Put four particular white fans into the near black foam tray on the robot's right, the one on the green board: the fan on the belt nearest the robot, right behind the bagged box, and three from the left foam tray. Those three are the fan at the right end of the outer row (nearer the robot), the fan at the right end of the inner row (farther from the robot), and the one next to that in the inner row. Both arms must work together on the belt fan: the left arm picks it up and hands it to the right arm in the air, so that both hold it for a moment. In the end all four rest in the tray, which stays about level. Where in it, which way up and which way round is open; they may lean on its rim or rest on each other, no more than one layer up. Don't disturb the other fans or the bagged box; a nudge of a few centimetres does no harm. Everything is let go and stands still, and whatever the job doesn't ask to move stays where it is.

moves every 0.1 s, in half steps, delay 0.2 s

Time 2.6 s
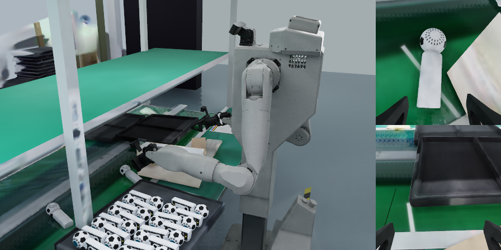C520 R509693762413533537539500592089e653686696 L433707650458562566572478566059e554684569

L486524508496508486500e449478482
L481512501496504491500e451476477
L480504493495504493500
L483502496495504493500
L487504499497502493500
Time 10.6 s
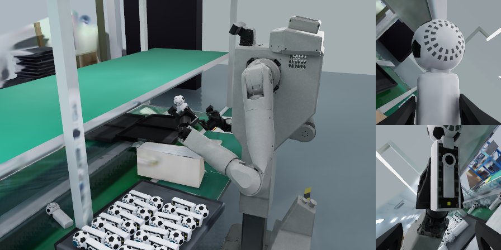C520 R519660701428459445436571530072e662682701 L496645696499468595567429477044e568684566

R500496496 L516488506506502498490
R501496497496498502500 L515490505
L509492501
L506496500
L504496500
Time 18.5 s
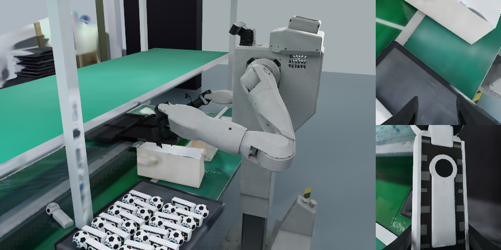C520 R489692810419552472497544590044e633663786 L477656586498583556597488520039e576635517

R490502591517512489490 L531538444497476503500
R490506584517510489490 L535540444498476501500e583546543
R493510581517510489490e475468532 L535540444499474503500e583554554
R494512578515510489490e475466532 L534538447500472504500
R494506585515510489490 L538538445500472504500
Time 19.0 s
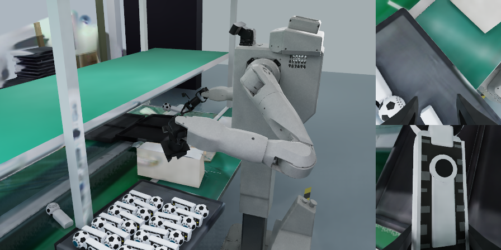C520 R487696828424563484508533594044e627656793 L484664572484584551591492540039e596644526

R493500592517510489490 L540540446499472503500e580544566
R492500586517510489490 L541540448499474503500e569548571
R494502583518512490490 L540538451502472504500
R495506582518512490490 L540538451502472504500
R496508578515510489490e465476519 L541538453500472504500e557542580
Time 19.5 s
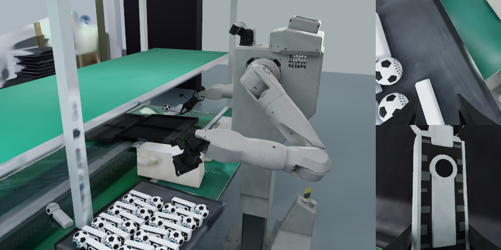C520 R486701846431572498517519597044e620651798 L493673559470584546580495560039e614655540

R497506575513510490490e467476518 L542536456501476502500e546544583
R496496569512510493490 L535530464502478504500
R498490562513508495490 L526526474502482504500
R496494547511506495490 L520522476501486502500
R498498536507506497490 L517516478498488501500e507526543
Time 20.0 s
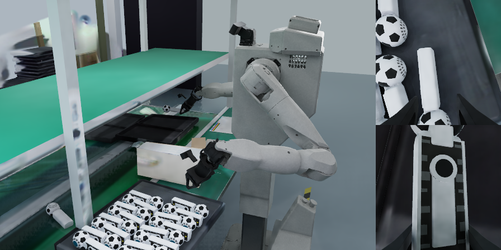C520 R486704862437577511525507597044e613648801 L502681550460583539566497575039e625662556

R499502529506504498490 L514514481498490501500e500528541
R499504522506504498490e490488508 L507508491502492504500
R501500523506504498490e490486508 L508508492503494501500
R500494526506504498490 L510508487500494500500
R500488530506504498490 L509508485500494500500e499514522
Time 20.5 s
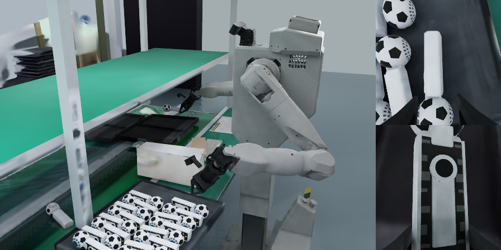C520 R486706865440579515527503596044e609647802 L505685546456583535560498580039e627667565

R501492528506504498490 L508508488500494500500e498518527
R501498517 L504508494
R502500510
R501500508
R500500506
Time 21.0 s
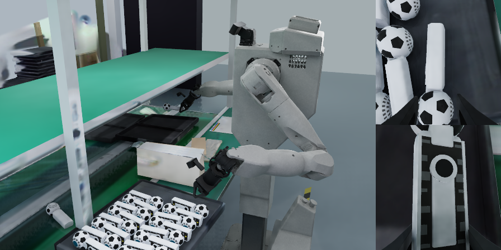C520 R486704870441579518529500596044e608645802 L507686544455582534557498582039e628668568

R501498508
R500496506
R500496504
hold
hold
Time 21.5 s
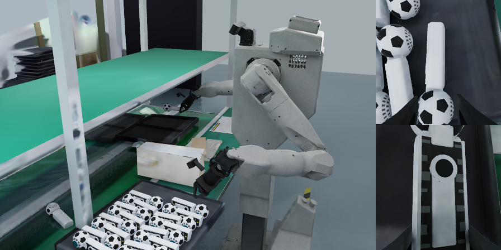C520 R486705870442579518529500596044e607646802 L507686544455583534557498582039e627668568

R499516503 L493512503497502499500
R499534503 L484526509495504498500
R498556496 L476540516496506495500
R497568493 L472546521495506493500
R496546491 L482528510496504495500
R494536492 L484522509e483514507
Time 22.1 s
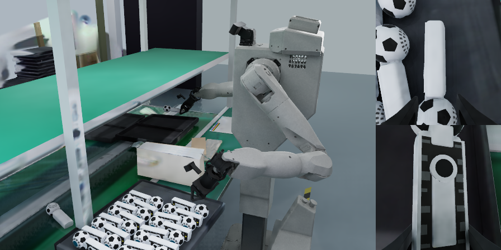C520 R486713872441579520530498595044e605648801 L503693546459585532560499580039e625670568

R494532496 L483528507497500499500e483520516
R499526503 L486526508
R501524497 L491522515
R500522496 L490520508
R498516496 L492522506
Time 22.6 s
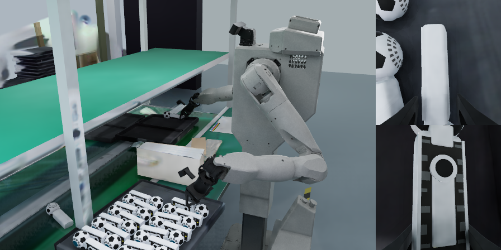C520 R486721871442579520530498595044e601651798 L500699549460586532561499579039e621672568

R496514495 L493518509
R497510493 L494514507
R498506494 L495514504
R498502496 L494516507
L494516507e492512516
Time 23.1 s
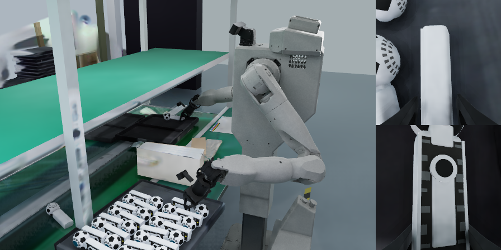C520 R486724871442579519530499595044e600651798 L498702549460586531561500579039e620674570

L498510505e493512514
L498504505
hold
R499500498500498500521 L501502502500500500461
R500500500500498500521 L501500502500500500461
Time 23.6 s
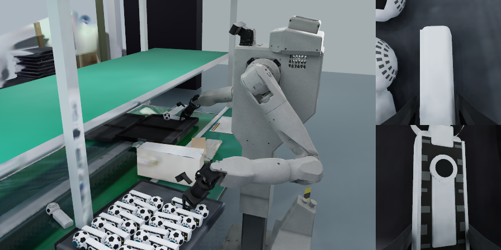C520 R486724871442579519530499595044e600651797 L497704550460586531561500579039e619675571

R500500500500500500519 L501500502500500500471
L501502502500500500471
R504506498 L501502502500500500471
R504504500
hold
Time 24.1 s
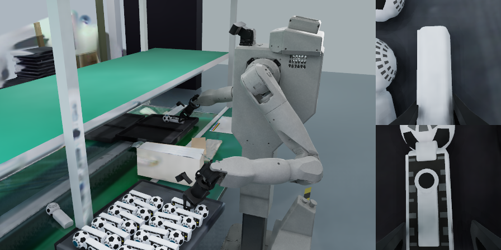C520 R485723871441579519529499596063e600651798 L497704550460586531561500579029e619675571

hold
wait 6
R506482498 L504482498503500501490
R511464495 L507464495503500503490
R518444497 L511442489503502507490
R523432499 L513428484502502510490
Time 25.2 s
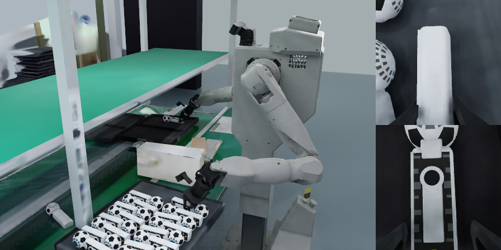C520 R485721869441579518529500596063e603650799 L497703551460586533562499579029e620675572

R520436481497498503500 L513432495497508514490
R513446464492494506500 L510438509493516518490
R505466444488492507500 L508456518487522521490e524486501
R499476435486492508500 L505470522483526520490e524488505
R494484424484490509500 L506478524483526520490
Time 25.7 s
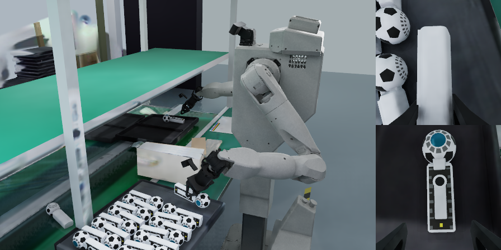C520 R489704865437576514527505596063e614646802 L499688552452581535570511571029e623673572

R494484424485490511500 L503478527485526521490
R496480428485490511500 L501476532489526520490
R497478432485490511500e530488505 L501472534491528519490
R498476434485490511500e529486507 L501468539494530522490e501508519
R498470438488492512500 L500468541494530522490e499510522
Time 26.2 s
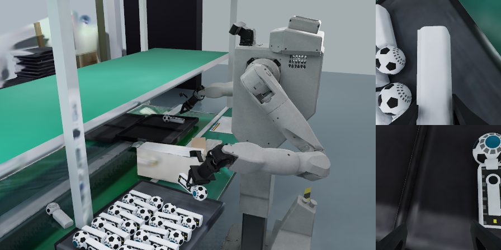C520 R487699846430571498518521596063e622646801 L500683560447576538581532549029e627672575

R498476434485492511500 L499466548500530520490
R498480429485490511500 L496462552504532520490
R498480427485490511500 L495460554510532518490
R500480426485490511500 L495462556512530514490
R500480428486492512496 L494462559514528512490
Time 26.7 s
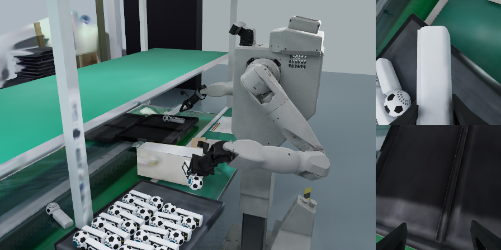C520 R486692830424562484508534594063e628645801 L500675574448566555585545526029e626673576

R499476431486492512500 L494460559516528508490
R501478430486490512500e521496498 L494460559519526505490e480492458
R500480428486490512500e518498497 L492460558521524504490e480488452
R502474432488492512500 L495466556522522500490
R503478429487492510500 L497468555522522495490
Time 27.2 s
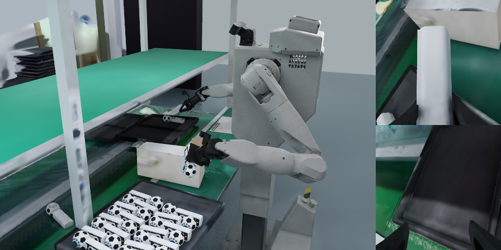C520 R485686813419550471497546589060e633646800 L499666591461551577587547513029e621673571

R503476429485492511500 L496468558525520492490e470494460
R504478427486492512500 L494466559527518493490e471492458
R504478427486492512500 L495468556526518489490
R506478426485492511500 L495470556525516487490
R505476429484492513500e511528476 L492470560527514487490e464502476
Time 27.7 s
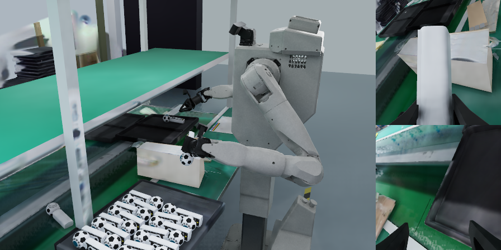C520 R486679796417539460486555583060e637648797 L500659607480533592592539506029e615673563

R505474429484492513500e511532474 L492468560529514486490e464498472
R507478428485492511500 L496472558525514483490
R508478425485492511500 L495474556523514482490
R507474428486492512500 L492472560525512481490e461512495
R507474430484494513500 L491472562526512480490e463510494
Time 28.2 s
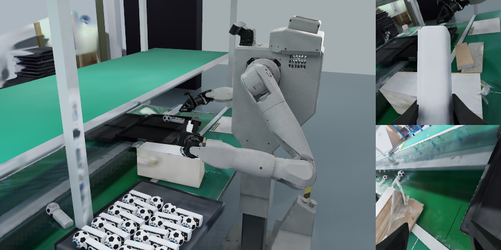C520 R488673779416525451475562574060e640653793 L500654623496510599597522502029e607674559

R508470432484494513500 L494476559522512480490
R510472431486494512500 L493476561521510478490
R509472429486494512500e507536465 L493476561521508478490
R510472431484494513500e505538461 L495476561521508478490
R511472428483494511500 L495478561520508476490
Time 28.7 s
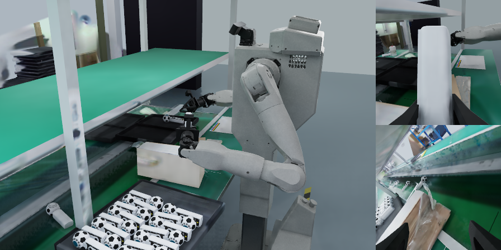C520 R490666762417509444464567565060e643658787 L499649640506489599600503494029e599678562

R513472432485494511500 L493480561520508474490
R513470432486494512500 L493482561517508473490
R512470434486494512500 L495482561515508474490
R513470432485494511500 L495482561513506473490
R514470431485494511500e503536455 L496484562511506474490
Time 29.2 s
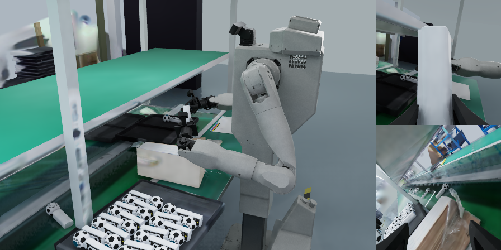C520 R492659746420494440454570554060e644666779 L499646658509472595597480485029e595684573

R515468433483494511500e502536454 L498486562511506474490
R514470431483494511500 L496488562508506473490
R515470433485496511500 L496488562505506472490
R517466437486496512500 L498488562505506472490
R517466437486496512500 L498490562504506472490
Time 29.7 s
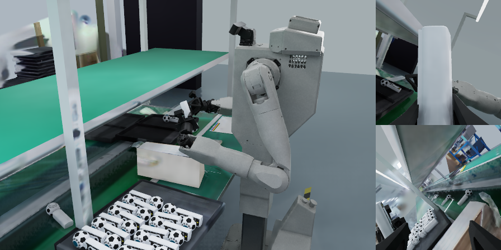C520 R496652729424479438445572543060e645672770 L499644675505464593588457478029e594689585

R516470441487496510500 L498492557502506473490
R512478460490496506500 L498492536500504485490e490504513
R509482470492498506500e500518470 L498492527499502487490e487502499
R507482471493498505500e499518468 L497498525496504486490
R507484471493498505500 L497498525497504488490
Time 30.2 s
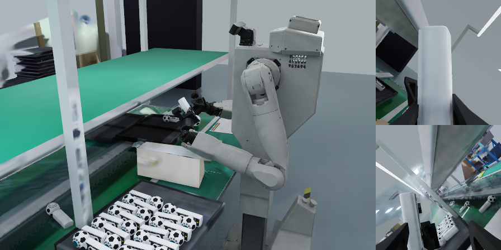C520 R499646717428468438439572534060e646677762 L500644689502462593576440474029e594691595

R509484475493498505500 L500492522502502490490e487502499
R507490480495498504500 L500492515501502491490e483500481
R505492485 L499498507
R503492486497500503500 L496496506498502496490
R503490486 L495494509500502494490
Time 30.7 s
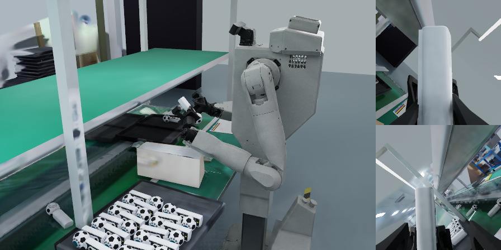C520 R501643712430463439436571530060e646679758 L500644695500464593569433474029e592691594

R505492485496500502500 L496494510500500494490e479498476
R505490485494498502500 L498496512500500496490e472498464
R504494490
R500496496 L493498494
R500496500 L494492496e490500491
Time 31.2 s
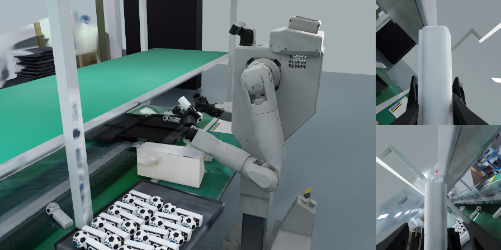C520 R502642709431461439435571528060e646680756 L501645698500465594566429474029e589691591

L494492496e490500491
R500496500 L496496495
hold
hold
hold
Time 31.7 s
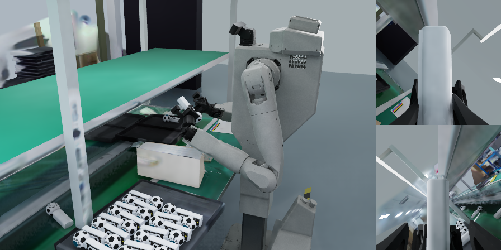C520 R502642709431460439435571527060e644681755 L500644698499465593566430474029e588691589

R489490489
R479484481
R469474472
R464470472502500504500 Le480494467
R463470470 Le475494461
R462472471 L503504501
R468478475
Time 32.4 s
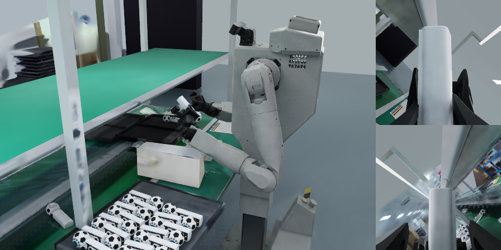C520 R496636702432459440434570527060e637684752 L499644697499464593566430474029e587691587

R472482479 L502498504
R484492492501502502460 Le484496476
R493500499501502502460 Le484496476
R498504501502500499460
R500502500502500499472 L497504499
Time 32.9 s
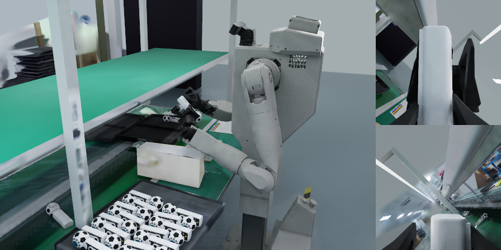C520 R490632698432458440434570527029e629687749 L500643697500463593566430473029e585690584

R500502500500500500472
R499502498500500500472
R500502500
R498502501
L498502501499500498521
L498502501499500498521
L498500501500500500518
hold
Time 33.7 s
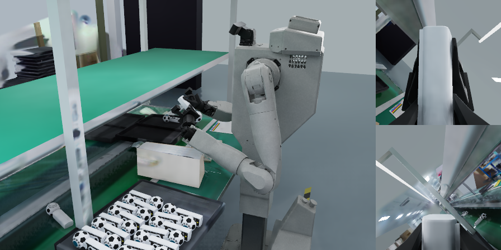C520 R490633698431459440434570528029e629687749 L500643697499465593566429474045e583690582

hold
hold
hold
R507500517 L495500483
R514500533 L487500464
R515512550504500498490 L478504447
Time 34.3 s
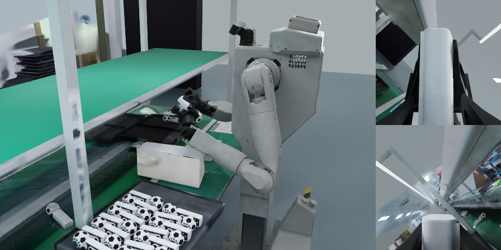C520 R490633699432459440434570527029e630686751 L500643697500464593566430473047e583689581

R510522559507502497490 L476510438494498500500
R496536554511502495490e515486524 L478520438488496503500e487472423
R485548547514502492490e505490522 L480524437484496504500e484466416
R478550542514502492490 L479528435480496509500
R478546542515502494490 L479526435478494509500
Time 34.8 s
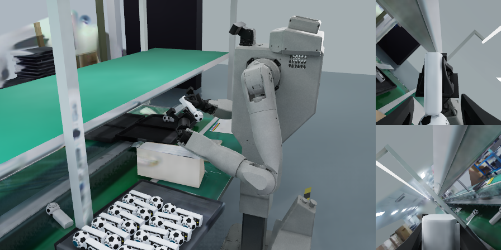C520 R490639712429465438436569534029e634683757 L493645682498469595568430479047e581685570

R475542545517502495490 L483526440479494507500
R474538548517504495490 L484528442479494507500
R473536550517504495490 L483532440479494507500e497454430
R473536550519502494490 L483530438479494507500e497452430
R471536549518502492490 L480530437478494505500
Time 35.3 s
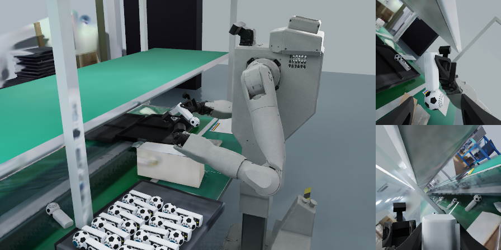C520 R485652722426479436442568545029e632680764 L486650666493485599574433495048e580677554

R469534550518502492490 L481528439478492505500
R469534550518502492490 L483532440478492505492
R470532552518502492490 L485534439478494505492
R470530552518500492490 L483532438477494503495e505452450
R467528551518500492490 L480532437479492502500e504452453
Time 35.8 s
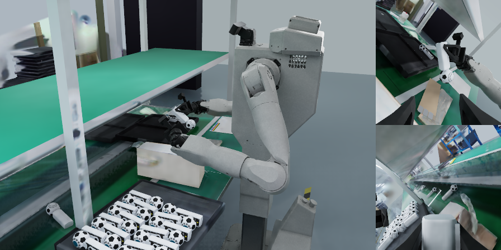C520 R478662735424495435448564557029e627676772 L481656650487503599578439512040e580667541

R465526551520502491490e466488523 L482532436477492503500
R464526554520502491490e467488518 L483532438477492503500
R464526554518502492490 L484532437479492502500
R464522554518502492490 L484532437478492500500
R464522554520502491490 L484532435478492500500
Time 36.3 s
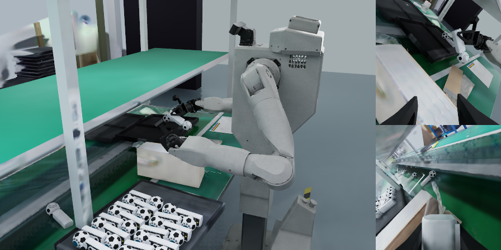C520 R470671746424513436454558567029e619672778 L475662634479520596579446528040e582657532

R463520557520502491490 L486530436478492500500
R463518557520502491490 L486532434478490500500
R463516557520502491490 L487532434478490500500e522488495
R463516557521502489490 L487532434478490500500e521494498
R461514557521504489490 L486528434478490500500
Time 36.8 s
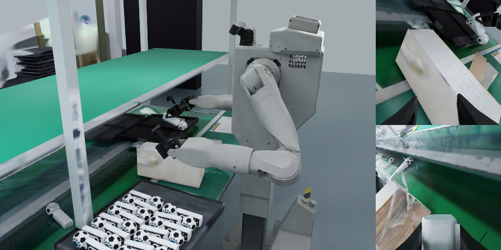C520 R462680759425531441460549577029e610668784 L470668617471537588578455544040e585651527

R459512558520504491490 L490530435478490500500
R460512560520504491490 L489530433478490500500e517494499
R460514560521504489490 L489528433480490498500e517502504
R461512562521504489490e453464526 L487524434480490500500
R460510560521504489490e452462525 L489524433480490500500
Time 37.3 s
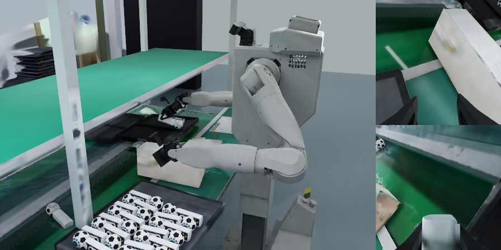C520 R453687772429550451467538586029e600662788 L466675601464553577574466558040e589648526

R461506566522504491490 L491526432478490500500
R457504568522506491490 L490528430478490499500e514504507
R458506565521506489490 L492526430480490498500e514512512
R459508558521506489490 L488520431483488501500
R460508554521506489490 L491518432480488500500
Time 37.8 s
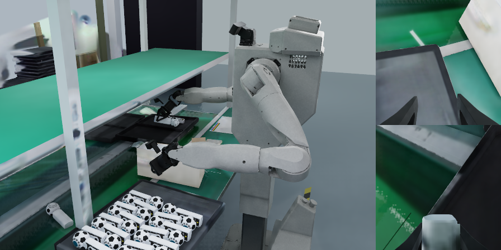C520 R446694788434567465474524594029e589655792 L463680584457566562569479569040e591647525

R460510554521506489490e447464507 L494524429478488499500
R461506551520506491490e448464506 L496520434480490500500e510508509
R472492542514504496490 L499516457488494498500e509520516
R477488538512504497490 L498510468493492499500
R480498530511504495490 L498508468491494499500
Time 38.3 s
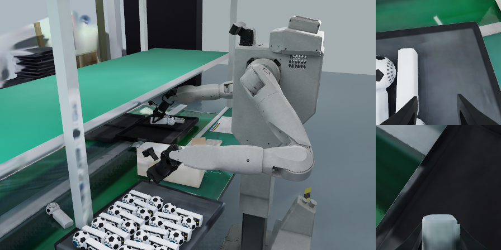C520 R438699799441578479479510597029e577649793 L460685568452574547562491578040e593647526

R481502532510504494490 L497508467489494500500
R484504520507502495490 L498506468491494499500e505514511
R484498513506502498490 L502508480495496498500e504520516
R488496512506502498490 L498504486498496501500
R488496514506502498490e488480507 L498504486496498502500
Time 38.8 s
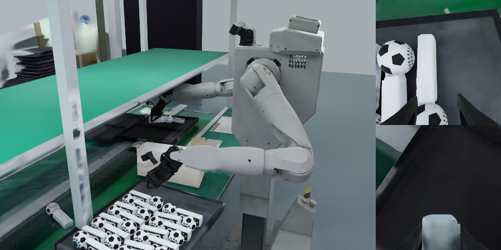C520 R436701805444582486481504598029e572646792 L460686561451578540559496581040e594649527

R490496513506502500490e489478509 L499504483496498500500
R488490518 L499502481496498500500e500514511
R490490522504502500490 L499504481496496500500e502518514
R492492516 L498502490
R494492507
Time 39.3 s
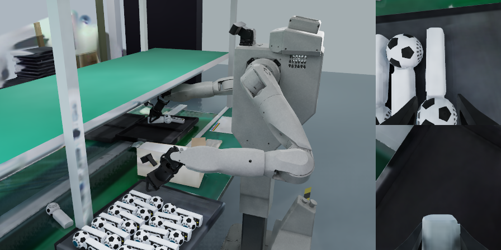C520 R434702807446583490482500598029e569643792 L459687558450579536558499581040e594651529

R496494500
R495496498
R496496500
R497496499
R498494501
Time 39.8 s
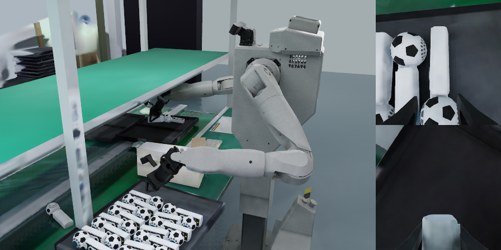C520 R434702808446584491483500599029e568643793 L460687557450579536557499582040e595652530

R499496503
hold
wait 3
R500516500 L494512507496502495500
R500534500 L490524513492504492500
R499554498 L481534521491506489500
